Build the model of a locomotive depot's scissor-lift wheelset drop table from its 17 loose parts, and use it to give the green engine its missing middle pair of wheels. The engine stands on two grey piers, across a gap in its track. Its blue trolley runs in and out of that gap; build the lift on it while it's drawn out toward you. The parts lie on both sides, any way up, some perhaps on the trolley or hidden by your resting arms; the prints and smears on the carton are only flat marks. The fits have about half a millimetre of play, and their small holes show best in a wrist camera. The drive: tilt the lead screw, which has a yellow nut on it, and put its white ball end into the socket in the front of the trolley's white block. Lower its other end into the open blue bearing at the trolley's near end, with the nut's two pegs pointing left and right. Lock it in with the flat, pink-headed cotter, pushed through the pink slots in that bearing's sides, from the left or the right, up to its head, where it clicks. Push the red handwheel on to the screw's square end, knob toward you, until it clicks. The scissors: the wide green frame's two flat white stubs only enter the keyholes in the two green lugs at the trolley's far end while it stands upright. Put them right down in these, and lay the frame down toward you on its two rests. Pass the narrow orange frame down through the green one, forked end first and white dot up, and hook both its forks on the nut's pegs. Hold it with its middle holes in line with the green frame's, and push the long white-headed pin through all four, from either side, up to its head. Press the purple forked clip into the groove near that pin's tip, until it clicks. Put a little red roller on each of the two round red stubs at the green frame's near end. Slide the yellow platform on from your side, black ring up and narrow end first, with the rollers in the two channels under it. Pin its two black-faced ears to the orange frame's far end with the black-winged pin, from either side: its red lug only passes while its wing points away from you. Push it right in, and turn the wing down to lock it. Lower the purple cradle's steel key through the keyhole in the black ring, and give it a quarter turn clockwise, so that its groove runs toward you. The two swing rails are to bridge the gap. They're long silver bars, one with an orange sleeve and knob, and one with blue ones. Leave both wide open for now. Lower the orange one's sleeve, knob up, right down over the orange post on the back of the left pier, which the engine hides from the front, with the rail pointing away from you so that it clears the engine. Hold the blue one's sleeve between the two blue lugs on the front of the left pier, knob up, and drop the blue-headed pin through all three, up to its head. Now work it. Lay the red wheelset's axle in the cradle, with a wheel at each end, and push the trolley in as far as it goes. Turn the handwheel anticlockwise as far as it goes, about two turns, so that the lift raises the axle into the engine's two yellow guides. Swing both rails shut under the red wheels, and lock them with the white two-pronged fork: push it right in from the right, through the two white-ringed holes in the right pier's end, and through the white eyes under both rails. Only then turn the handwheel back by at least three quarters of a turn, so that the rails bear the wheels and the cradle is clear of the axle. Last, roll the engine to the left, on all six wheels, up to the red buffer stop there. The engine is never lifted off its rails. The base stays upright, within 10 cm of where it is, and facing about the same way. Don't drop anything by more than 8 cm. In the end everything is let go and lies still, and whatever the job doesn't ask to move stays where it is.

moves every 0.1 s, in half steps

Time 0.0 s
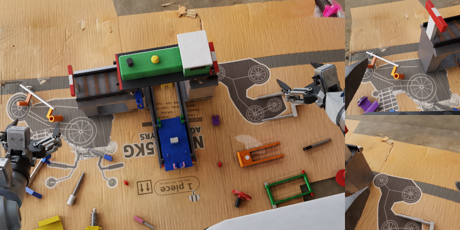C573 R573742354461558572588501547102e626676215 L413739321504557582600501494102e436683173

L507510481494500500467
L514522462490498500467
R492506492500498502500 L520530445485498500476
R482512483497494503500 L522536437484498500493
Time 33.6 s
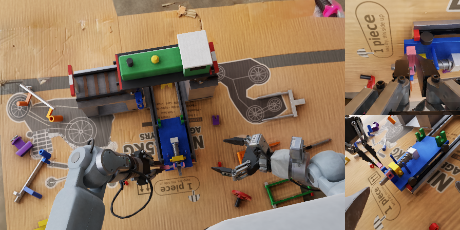C573 R524777305412542522539541582102e617687225 L490787296553584511483498599009e437697203

hold
hold
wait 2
L508498500
L513498499
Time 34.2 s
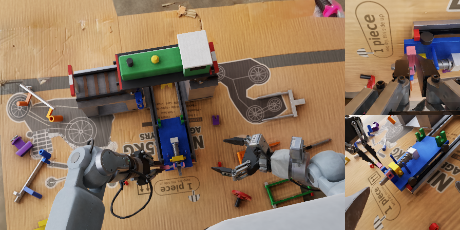C573 R524777305412542522539541582102e617687225 L490787296553584511483498599009e436697203

L512500501
L512500503
L512500503
L511498505
L512498503
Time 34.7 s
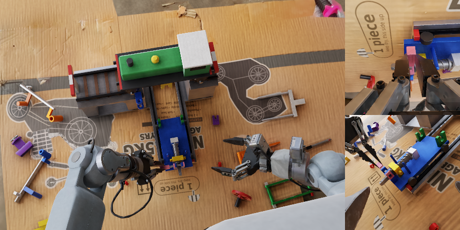C573 R524777305412542522539541582102e617687225 L490787296553584510483498599009e437697203

L514496501
L515498500
L515498498
L515500500
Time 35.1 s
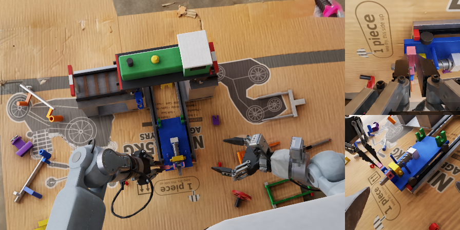C573 R524777305412542522539541582102e617687225 L490787296553584511483498599009e437697203

L514500501
L516498504
L515498506
L516498504
L516496500
L517498498
L519498499
L518498501
L518498502
L518498502
L518498502
L518498501
L518498501
L518498501
L518498502
L518498502
L518498501
L516498502
L514498501501500494492
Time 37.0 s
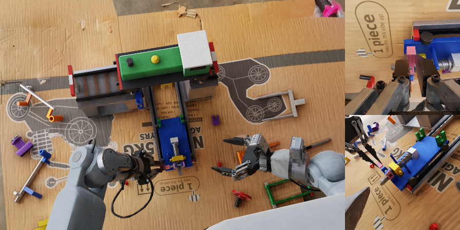C573 R524777305412542522539541582102e617687225 L490787296553584511483498599009e437697203

L512498501504500493492
L508498502504498493492
L506496501504498493492
L504496501504498493492
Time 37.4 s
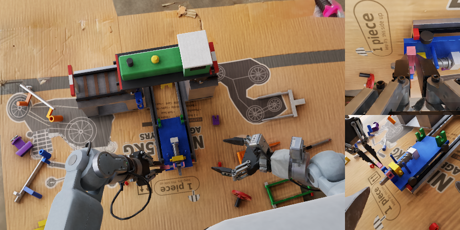C573 R524777305412542522539541582102e617687225 L490787296556582513482497598009e436696202

L508498502
L510498502
L516498504
L519498505e520508503
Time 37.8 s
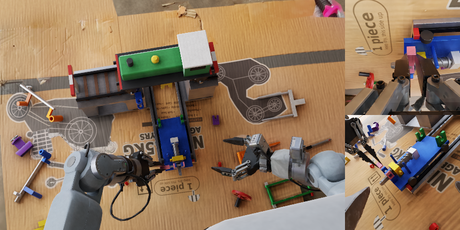C573 R524777305412542522539541582102e617687225 L490787296556581513482496598009e437696201

L525498506e521508505
L530498505
L526498502
L522496501
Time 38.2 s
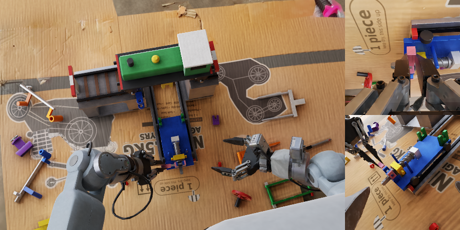C573 R524777305412542522539541582102e617687225 L491787297556582514481496598009e438697201

L520496501
L521498499
L521498499
L520496501
L520496501
L521498499
L511498499
L500498498
L493498496
L484498496500500500492
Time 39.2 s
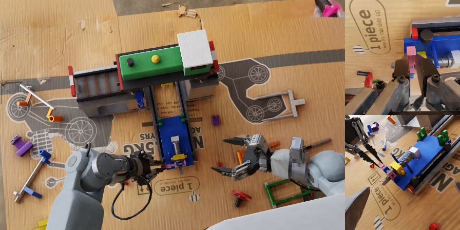C573 R524777305412542522539541582102e617687225 L491787297557581514482496598010e438697201

L478500497
L478500497
L480500497
L482500498
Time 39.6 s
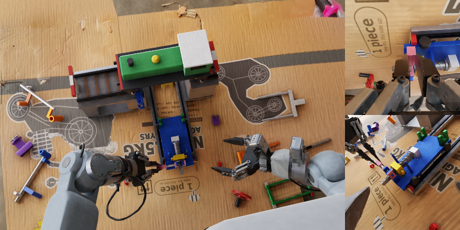C573 R524777305412542522539541582102e617687225 L487787296557581514482496598010e436696201

L482500498
L482498498e508502494
L488498499e514504495
L496498501500498490492
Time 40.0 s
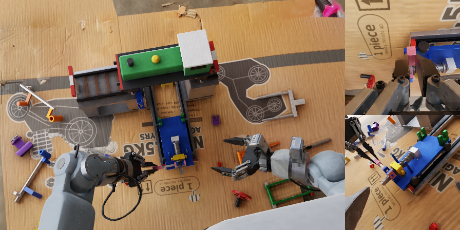C573 R524777305412542522539541582102e617687225 L485787296558580514482496598010e437696200

L496496499502498482492
L494498499500498490492
L496500501
hold
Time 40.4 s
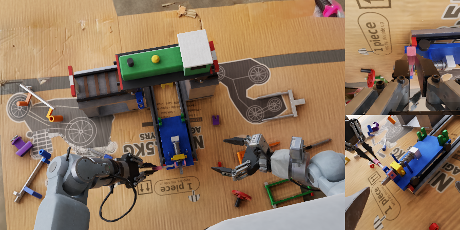C573 R524777305412542522539541582102e617687225 L485786296563576515481497598010e437696200

hold
L494500500498500501492
L489500501495500505492
L493498504
L497498503
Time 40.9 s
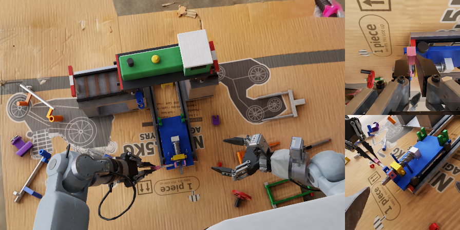C573 R524777305412542522539541582102e617687225 L483786296561578513481499598010e437696201

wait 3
L500500500
L502500500499502504492
L506500501
L509498504
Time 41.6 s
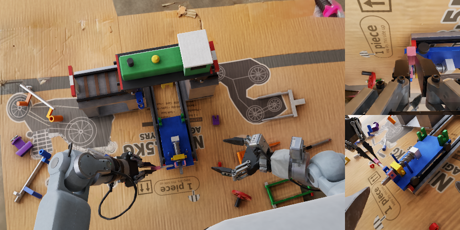C573 R524777305412542522539541582102e617687225 L484787296560579512482499598010e437696201

L510500502
L510500502e515504498
L510498502e515504498
L511496505
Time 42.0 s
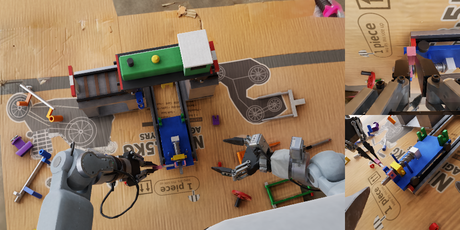C573 R524777305412542522539541582102e617687225 L485787296560579512482499598010e438697202

L516498502
L516500502
L514500501
L518500502
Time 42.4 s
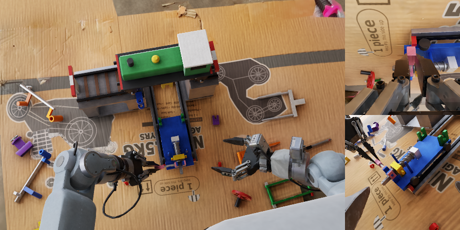C573 R524777305412542522539541582102e617687225 L487787296560579512482499598009e439697202

L522498503
L516498504
L514498503
L516498504
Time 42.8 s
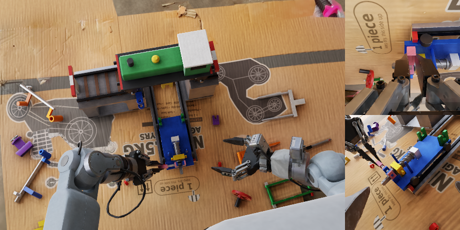C573 R524777305412542522539541582102e617687225 L489787297560579512482499598009e440698202

L516498504
L516498504
L516498504
L514498503e493498502
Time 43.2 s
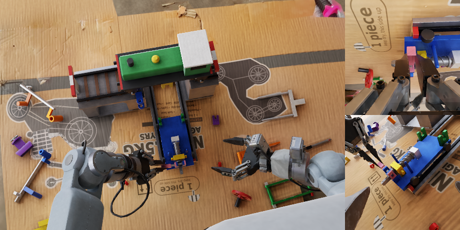C573 R524777305412542522539541582102e617687225 L491787297560579512481499598009e441698202

L514500503e493498502
L518500502
L516498502
L512498503
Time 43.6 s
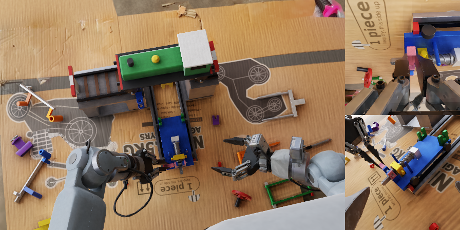C573 R524777305412542522539541582102e617687225 L493787297560579512482499598009e441698203

L506498501
L504500501
L504500501
L506498501
L504498501
hold
